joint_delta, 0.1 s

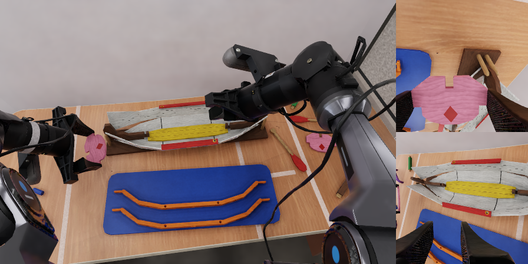R joints -11 78 -61 40 66 -28, 301 -82 212, 35 52 -77, 19 -85 -49, 30. L joints 32 97 -61 -36 65 -51, 316 208 107, 26 -46 -85, 96 21 18, 79. Camera -31 6 646, 56 -7 -83, -12 -99 0

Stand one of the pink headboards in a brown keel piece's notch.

R500500500500500500499 L441463557390512514487
